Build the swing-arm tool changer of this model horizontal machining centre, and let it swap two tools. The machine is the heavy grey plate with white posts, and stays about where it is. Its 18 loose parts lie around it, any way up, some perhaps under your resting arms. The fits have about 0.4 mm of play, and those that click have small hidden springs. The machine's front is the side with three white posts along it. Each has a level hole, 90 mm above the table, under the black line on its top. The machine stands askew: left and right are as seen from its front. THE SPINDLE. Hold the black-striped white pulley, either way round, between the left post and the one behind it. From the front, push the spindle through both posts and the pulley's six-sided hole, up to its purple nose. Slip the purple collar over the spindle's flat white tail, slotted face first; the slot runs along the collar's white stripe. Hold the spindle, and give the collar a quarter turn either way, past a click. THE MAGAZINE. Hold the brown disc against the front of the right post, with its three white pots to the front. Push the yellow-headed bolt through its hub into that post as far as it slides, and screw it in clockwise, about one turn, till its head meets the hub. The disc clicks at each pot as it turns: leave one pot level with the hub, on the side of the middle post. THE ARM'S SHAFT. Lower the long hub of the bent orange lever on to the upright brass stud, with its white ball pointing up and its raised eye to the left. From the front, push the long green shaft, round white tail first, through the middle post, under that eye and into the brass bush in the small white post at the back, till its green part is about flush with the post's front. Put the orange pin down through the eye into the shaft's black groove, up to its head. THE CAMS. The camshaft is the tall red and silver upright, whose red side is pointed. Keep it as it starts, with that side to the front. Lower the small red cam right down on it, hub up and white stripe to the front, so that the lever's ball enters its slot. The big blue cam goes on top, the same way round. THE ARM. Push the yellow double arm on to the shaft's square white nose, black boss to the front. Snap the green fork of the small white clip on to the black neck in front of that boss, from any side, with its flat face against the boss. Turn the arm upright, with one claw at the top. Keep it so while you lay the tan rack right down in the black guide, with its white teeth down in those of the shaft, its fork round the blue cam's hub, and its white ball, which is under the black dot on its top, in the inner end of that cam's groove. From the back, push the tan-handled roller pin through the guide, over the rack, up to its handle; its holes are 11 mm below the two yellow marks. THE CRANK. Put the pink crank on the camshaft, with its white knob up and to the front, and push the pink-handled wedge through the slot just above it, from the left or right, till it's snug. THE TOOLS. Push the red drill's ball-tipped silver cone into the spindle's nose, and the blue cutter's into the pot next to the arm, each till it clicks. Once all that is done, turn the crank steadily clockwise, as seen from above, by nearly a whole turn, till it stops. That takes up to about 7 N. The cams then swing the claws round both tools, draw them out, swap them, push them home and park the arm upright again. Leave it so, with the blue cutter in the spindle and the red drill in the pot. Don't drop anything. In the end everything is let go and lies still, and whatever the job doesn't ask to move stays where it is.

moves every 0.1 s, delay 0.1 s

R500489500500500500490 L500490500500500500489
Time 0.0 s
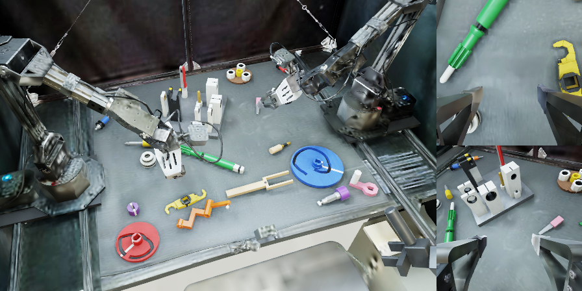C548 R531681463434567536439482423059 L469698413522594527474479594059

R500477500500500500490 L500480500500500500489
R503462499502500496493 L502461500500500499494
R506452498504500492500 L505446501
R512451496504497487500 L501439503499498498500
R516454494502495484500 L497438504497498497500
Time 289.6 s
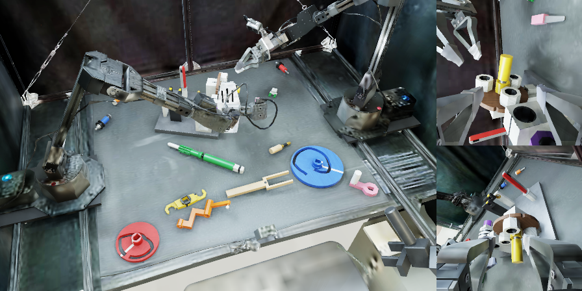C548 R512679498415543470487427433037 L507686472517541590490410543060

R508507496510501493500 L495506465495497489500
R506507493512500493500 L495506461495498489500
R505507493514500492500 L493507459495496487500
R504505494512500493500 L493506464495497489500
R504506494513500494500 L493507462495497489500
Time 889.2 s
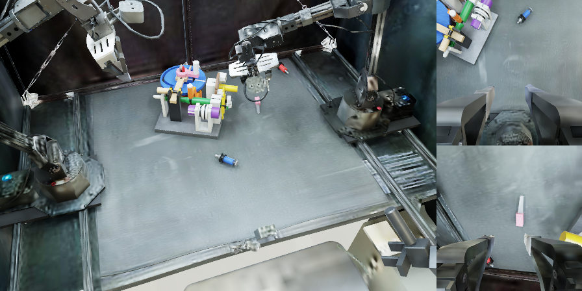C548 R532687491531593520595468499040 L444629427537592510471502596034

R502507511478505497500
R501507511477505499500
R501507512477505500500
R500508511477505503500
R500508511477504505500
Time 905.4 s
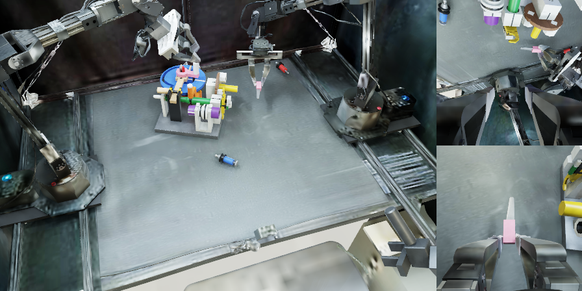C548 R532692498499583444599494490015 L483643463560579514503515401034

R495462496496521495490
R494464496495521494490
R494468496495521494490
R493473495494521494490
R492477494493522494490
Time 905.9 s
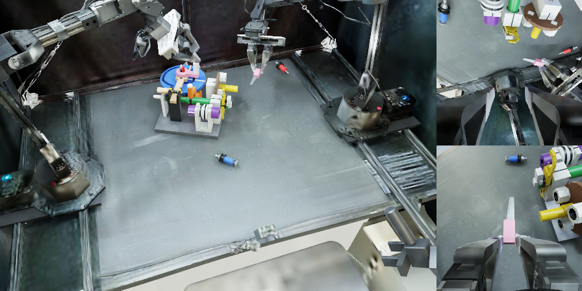C548 R530677494490580440590481460015 L483643463560579514503515401034

R491482493492522493490
R489485493491521493490
R488488492491520493490
R487488491491520494490
R487489491491519494490
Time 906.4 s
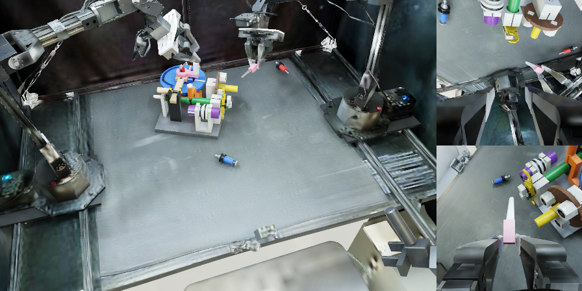C548 R526671490479574436569465437015 L483643463560579514503515401034

R487490489490519493490
R488491488489518492490
R488491487489517492490
R489492486488517492490
R489492486488517492490
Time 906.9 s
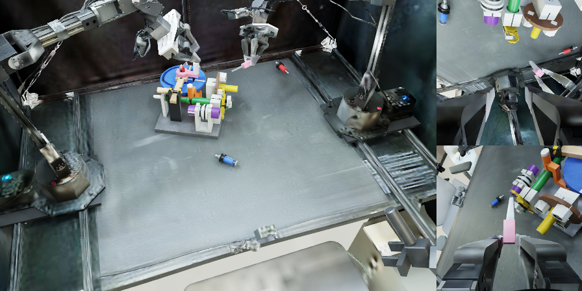C548 R521665487469567433543447427015 L483643463560579514503515401034

R489492486488517492490
R489492487488516492490
R489493487487516491490
R489493487487516491490
R489492487486516491490
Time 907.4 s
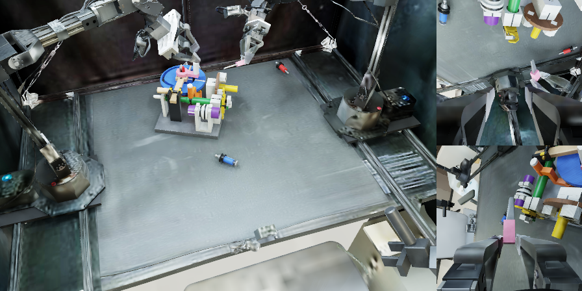C548 R516661482461560430515430431015 L483643463560579514503515401034

R489492487486515491490
R490492488486515491490
R489492488486514491490
R489493488486514491490
R489493487485514490490
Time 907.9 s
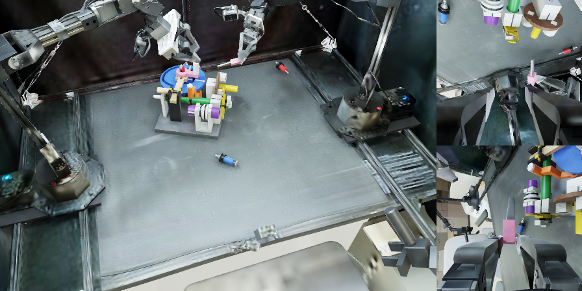C548 R511656477453552429489416447015 L483643463560579514503515401034

R490493488485513490490
R490493488485513490490
R489493488485513491490
R489493488485513490490
R487493488486511491490
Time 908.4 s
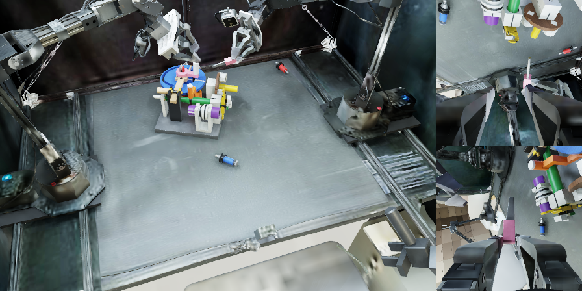C548 R507652472446544428466411471016 L483643463560579514503515401034

R485495488487510492490
R483497488490507494490
R483499489492505496490
R484500491494504497490
R484501494497503499490
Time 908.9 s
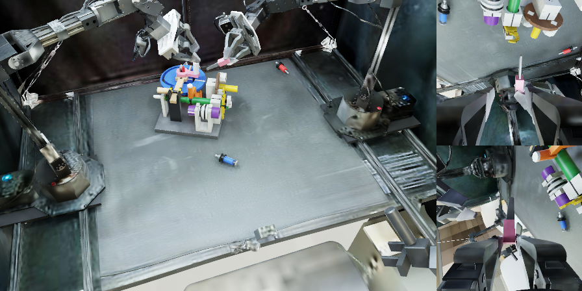C548 R501649467442539428455412489015 L483643463560579514503515401034

R486501496
R487502496
R489502497
R489503498
R489502498
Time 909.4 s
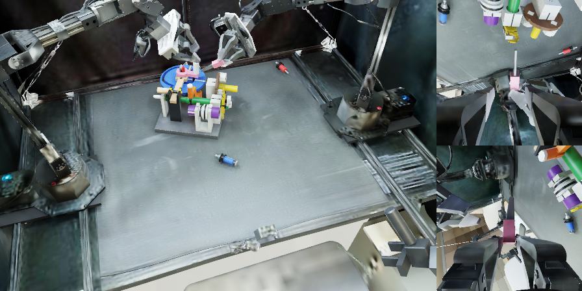C548 R497649465442538428454412490015 L483643463560579514503515401034

R490502498
R492502498
R494502499
R495502501
R495502501
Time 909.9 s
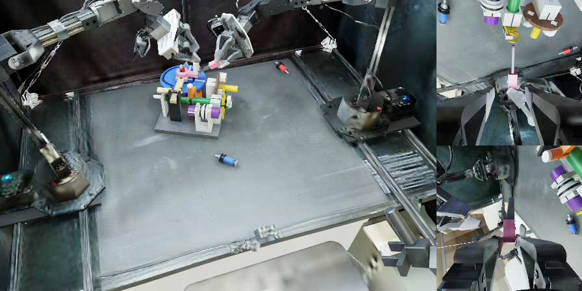C548 R496649465442538428454412490015 L483643463560579514503515401034

R496502501
R496503501
R496502501
R496502501
R496502501
R496502501
R496502501
R497502500
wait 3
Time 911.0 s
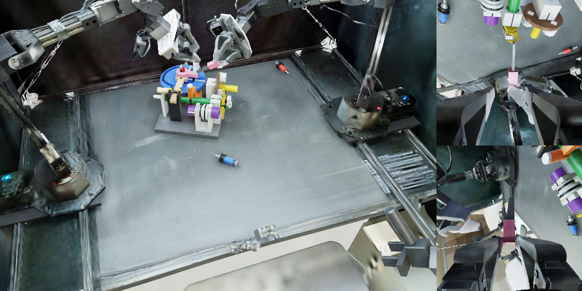C548 R495649465441538428454412491015 L483643463560579514503515401034

hold
L503504501
L505507503
L509513504499501500500
L512518504
L509515503
L508515502499502500500
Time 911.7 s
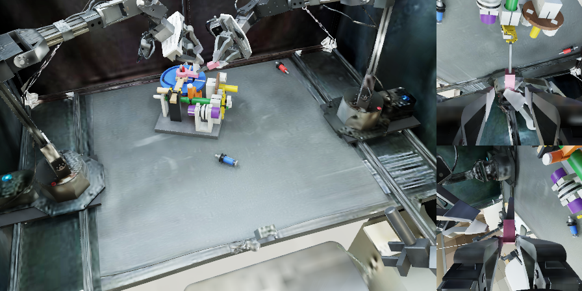C548 R495649465441538428454411491015 L486646465561578514504514401034

L508515501
L507516501
L506515500
L506514499
L506513498
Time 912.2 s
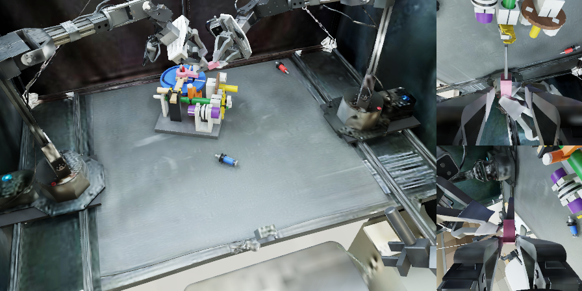C548 R495649465441538428454411490015 L489649467562578513503514401034

L505511497
L505511496
L505511495
L504511495
L503509494
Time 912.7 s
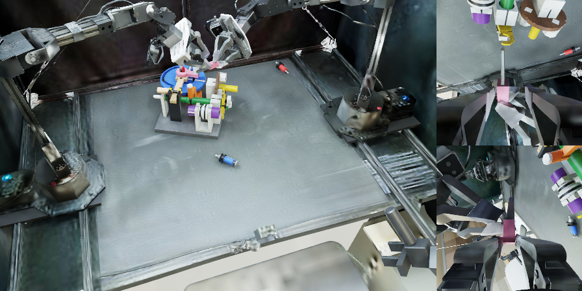C548 R495649465441538428454411490015 L490651468562578513504514401034

L503508495
L503508494
L502507494
L502507494
L502507494
L502506494
L502506494
L502506494
L501506495
L501506495
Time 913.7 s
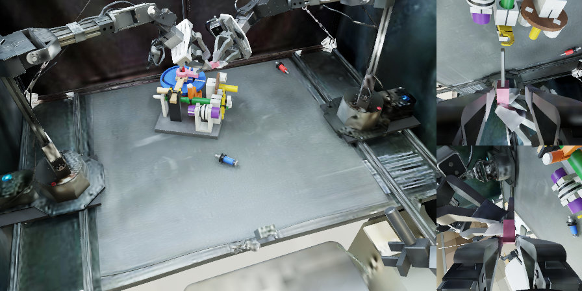C548 R495649465441538428455411490015 L491652468562578513503514401034

L501505496
L501504496
L501504496
L501504496
L501504496
L501504497
L501503498
hold
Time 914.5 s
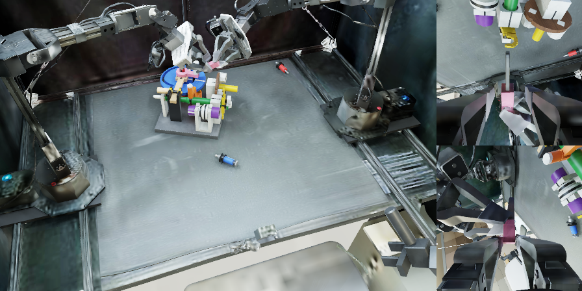C548 R495649465441538428455411490015 L491653467561578512502514401034

hold
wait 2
L500500499500501500466
L499500500500500500466
L499500501500500500480
L499500501500500500487
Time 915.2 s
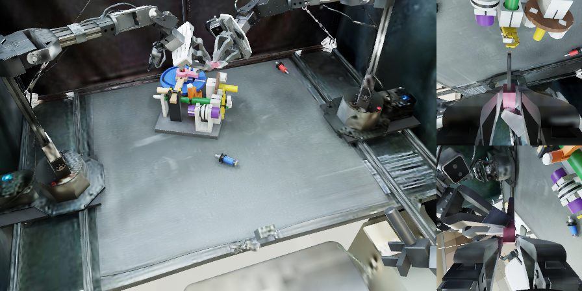C548 R495649465441538428455411490015 L491653466561578512501514401014

L499500501500500500488
L499500501500500500488
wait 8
R500500501500500500514
R500500501500500500512
R500500501500500500510
hold
hold
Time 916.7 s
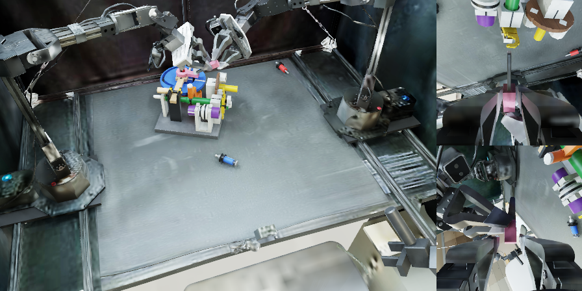C548 R495649465441537428455411491026 L491654466561578511501514401014

R501502501
R504499504
R508497506
R511495510
R514493513
R516493514
R517493514
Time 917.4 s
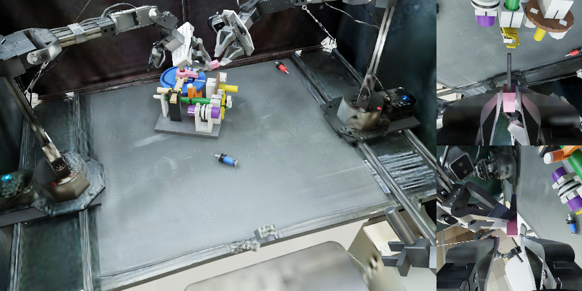C548 R498645468441537428456411490026 L491654466561578511501514401014

R517495514
R517496513
R527504507506496498500 L496504502503505503490
R537511503512491498500 L492506504506512506490
R530511501510493499500 L493505505505510506490
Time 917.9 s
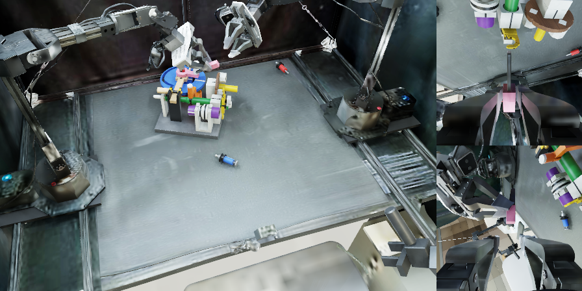C548 R508645470446543428457412480026 L489655466559580510492517402014

R530513499511492499500 L493505507505511506490
R533516498514489499500 L492505507507514507490
R533516497516486499519 L489507509508517508490
R529515496516485499519 L489506509508517509490
R521514494515484499511 L488507509507518509490
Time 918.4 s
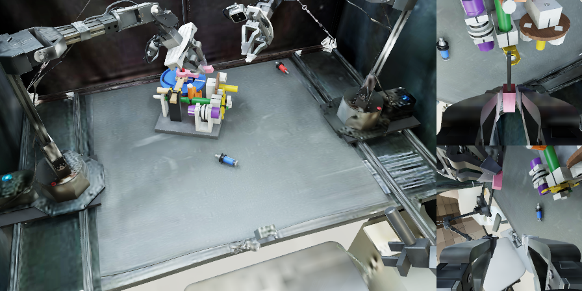C548 R518649470456556430464417457043 L485658469551586506470524408014

R516513491515483500500 L489506509507519508490
R509510489515482501500 L488506510507519508490
R505508490515481502500 L488505509506519508490
R504508490514481502500 L488504509506519508490
R503509491513481502500 L488505509505519508490
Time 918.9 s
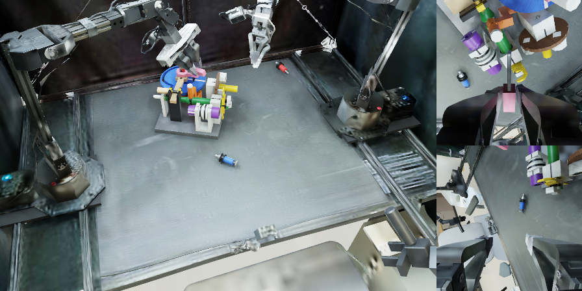C548 R522652465473570434482429432044 L480662471540592501441526424014

R502508492513481502500 L488505509505519508490
R502509491513481502500 L488505509504519507490
R503509491513481502500 L487505509504520507490
R502509491513481502500 L487504510504520507490
R502509492513481502500 L487503510503520507490
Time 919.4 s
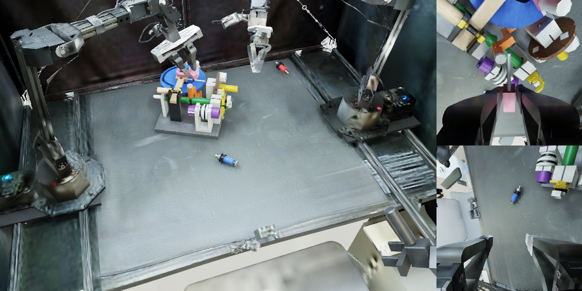C548 R523654461487581443507443418044 L475665475528596496418522447014

R502508492513481503500 L487504509502520507490
R502508492512481503500 L487505509502520507490
R502507492512481503500 L487506510502520506490
R502508492512481503500 L487507510501521506490
R502508492512480503500 L486508510500521506490
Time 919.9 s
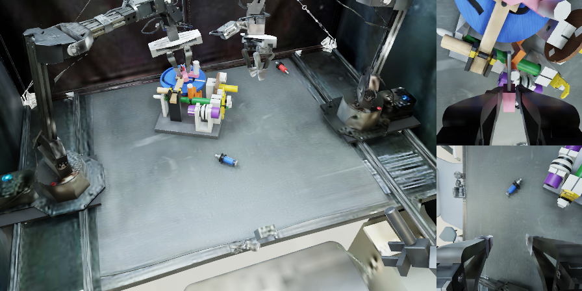C548 R524657457497590456535459416044 L469669478516598490404513477014

R502508492512480503500 L486510509499520506490
R502507493511480503500 L487511509499520506490
R501507493511481503500 L488512511498519505490
R501507493511481503500 L489512511498518504490
R501508492512480503500 L490512513498515503490
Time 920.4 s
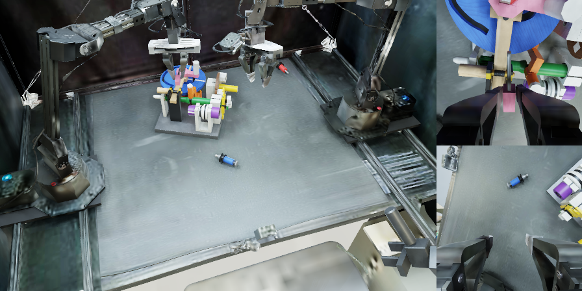C548 R525659453502595470562475426044 L464675481503599484400504508014

R501507492511480504500 L491513514499513503490
R501507493511481504500 L495511515500508502490
R500507494511481504500 L499510515501504501490
R500507493511481504500 L501506513
R500508493511480504500 L501504510
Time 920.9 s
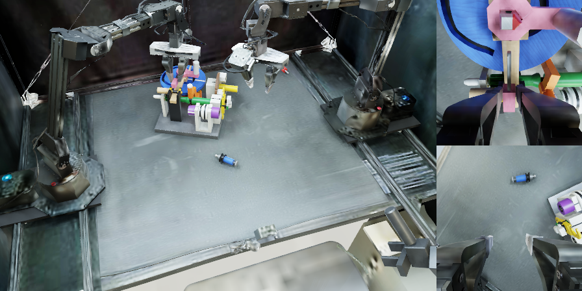C548 R526661449502599487585492449044 L462682486497598482402500519014

R501508493511480503500 L501501508
R502509493511480503500 L500499507
R502510494511481503500 L500498506
R503510494512481503500 L500496505
R503510495512480503500 L500496505
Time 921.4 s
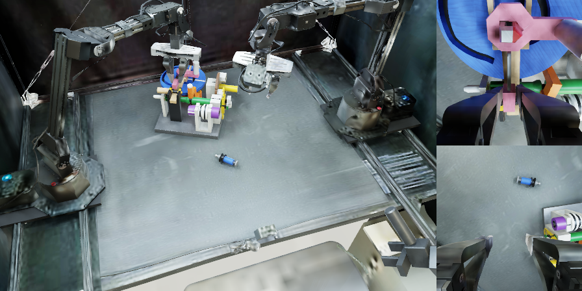C548 R525662445497600500597503474044 L463683487497598482402500519014

R503509494511480503500 L500496504
R503509494511480503500 L500496505
R503508495511480504500 L500496505
R503507495511480504500 L500496504
R503506495511481504500 L500496504
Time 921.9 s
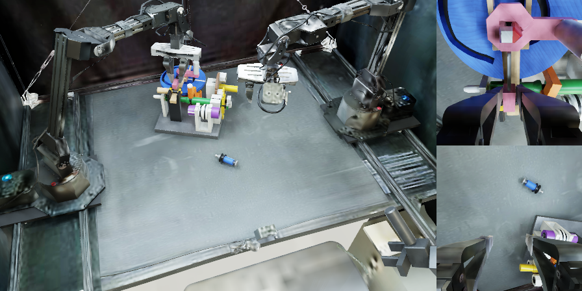C548 R525665441489599513599510507044 L463683487497598482402500519014

R503506498508488502500 L500496504
R503505499508489502500 L500496504
R502505500508489503500 L500496504
R503506498508488503500 L500496504
R503505497508488503500 L500497504
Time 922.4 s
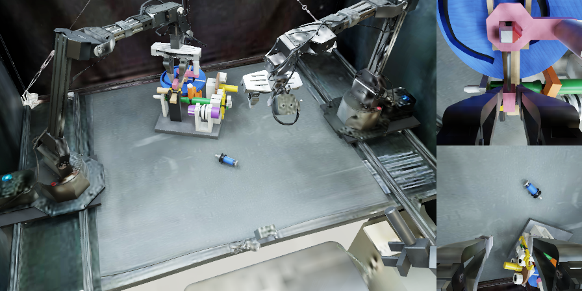C548 R526666439482596520595512527044 L463682487497598482402500520014

R502505498508488503500 L500497504
R502505499508488502500 L500497504
R502505500506491502500 L500498504
R502504502504495501500 L500498504
R502503504503498501500 L500498504
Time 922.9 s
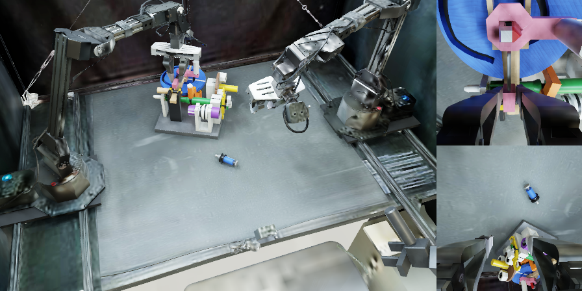C548 R526667437475594523590513542044 L463682487497598482402500520014

R502503504 L500498504
R502502504 L500498504
R502503504 L500498504
R502503504 L500498504
R502503504 L500498504
R502503504 L500498504
R502503504 L500498504
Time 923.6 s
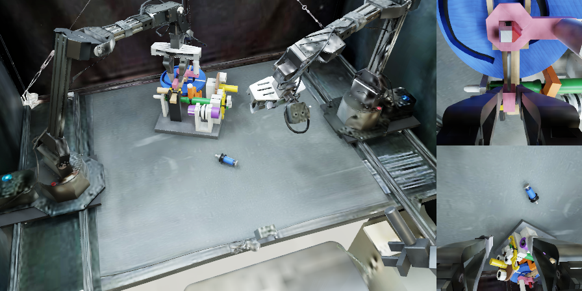C548 R526667437475594524589513543044 L463682487497598482402500520014

R502502503 L500498504
L500498504
L499498504
R499504497504494501500 L500498504
R498507493507487503500 L500498504
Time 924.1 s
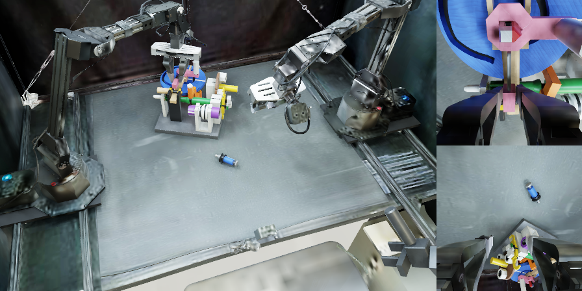C548 R526668438474593525589512545044 L463682487497598482402500520014

R494514490510482504500 L500498504
R490521488511480504500 L499498504
R484529489511481504500 L499498504
R480535488511482503500 L500498504
R484529491508487502500 L500498504
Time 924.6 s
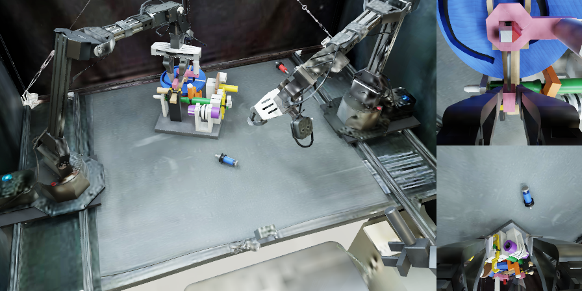C548 R521676432460587529572510568044 L463682487497598482402500520014

R485529492507488501500 L500498504
R484533491507487501500 L500498504
R482536491507486501500 L500498504
R484537491506487500500 L500498504
R486533492506488499500 L500498504
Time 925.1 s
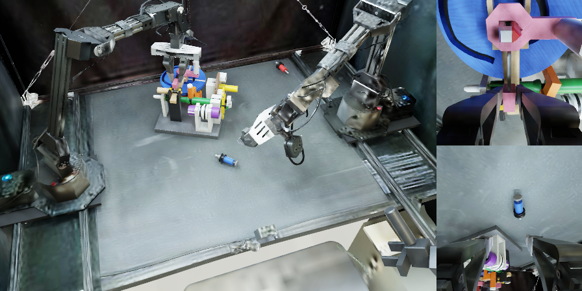C548 R514689428453583529558505581044 L463682487497598482402500520014

R489529495505490499500 L500498504
R491524497504492499500 L500498504
R493518498503494499500 L500498504
R495515500503496499500 L500498504
R497514502 L500498504
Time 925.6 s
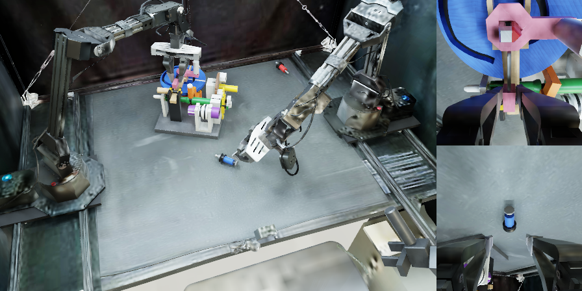C548 R510699425450582527548501588044 L463682487497598482402500520014

R497512503 L500498504
R498511503 L500498504
R499509504501500500500 L500498504
R499509504 L500498504
R499509504 L500498504
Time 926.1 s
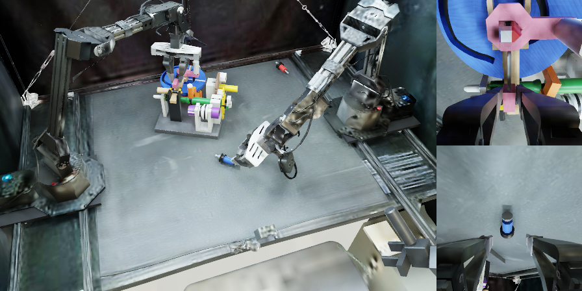C548 R509701425449582526546500589044 L463682487497598482402500520014

R499508504 L500498504
R500507505 L500498504
R500506504 L500498504
R500505505 L500498504
R500504504 L500498504
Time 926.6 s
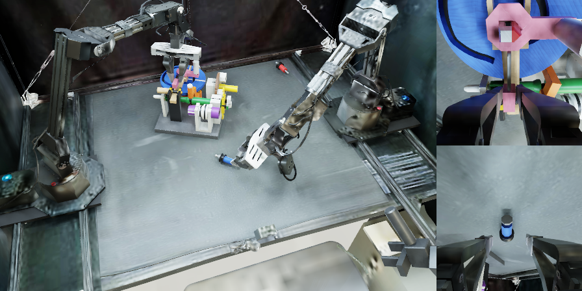C548 R509703425449582526546500589044 L463682487497598482402500520014

R500504505 L500498504
R500503504 L500498504
R500503504 L500498504
R500503504 L500498504
R500503504 L500498504
R499503505 L500498504
R500503504 L500498504
R500503504 L500498504
R500503504 L500498504
R499503505 L500498504
R500503504 L500498504
R500503503 L500498504
R500502503 L500498504
R500502504 L500498504
R500502503 L500498504
R499502503 L500498504
R499502503 L500498504
R499502503 L500498504
R500501503 L500498504
R500501503 L500498504
R500501503 L500498504
R500501503 L500498504
R499501502 L500498504
R499501502 L500498505
R499501502 L500499506
R499500502 L500499507
R499500502 L500500507502499498490
R499500502 L500500508
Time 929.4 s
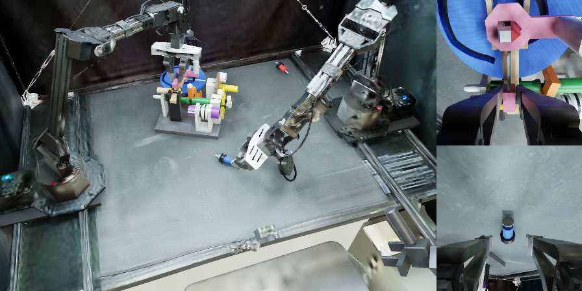C548 R510704425450582527546500589044 L463682487497598481402501520014

R499500502 L500499507
L500500500500500500490
hold
L499500500
L499500499
L499500498
L498500498
L498500497
L498499496
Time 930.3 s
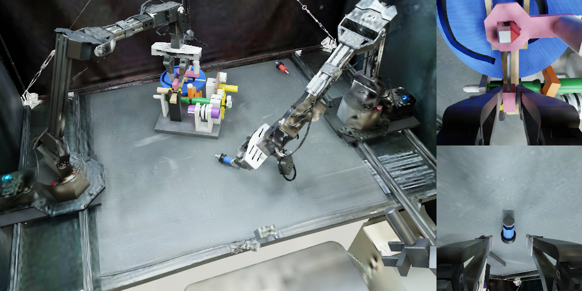C548 R509704425450582527546499589044 L463683487497598481402501520014

L498498496
L498498498
L498498499
L498497501
L499497503501499499490
L498498504
L499498505
L499498505
L500500500500500500490
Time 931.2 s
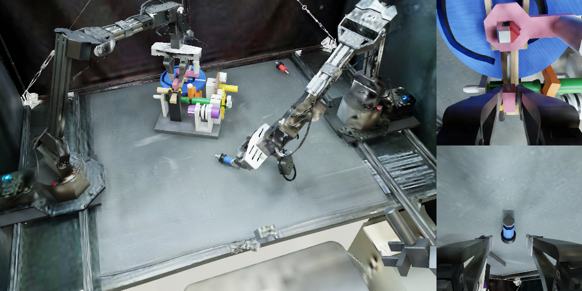C548 R509704425450582527546499589044 L463682487497598481402501520013

L500500500
L499500500
L499500499
L499500498
L499500497
L498500496
L498499496
L498498496
L498497498
